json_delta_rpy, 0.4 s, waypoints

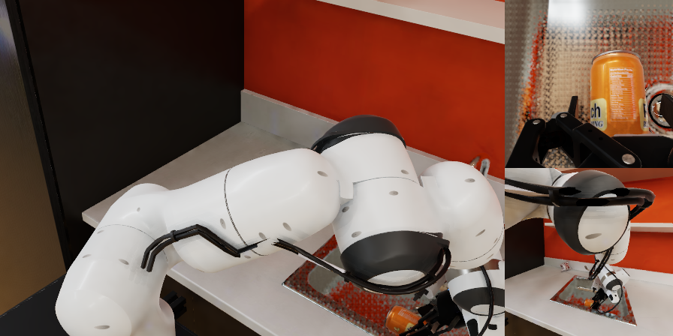R 511 -237 29, 1 59 -81, 100 -2 0, 87. Camera -350 -471 953, 67 51 -54, 61 -79 1

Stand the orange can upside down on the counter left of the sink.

{"arm": {"position": {"x": -1.3, "y": -1.8, "z": -1.3}, "rotation": {"roll": -0.4, "pitch": 0.3, "yaw": 0.0}, "grip": 1.00}}
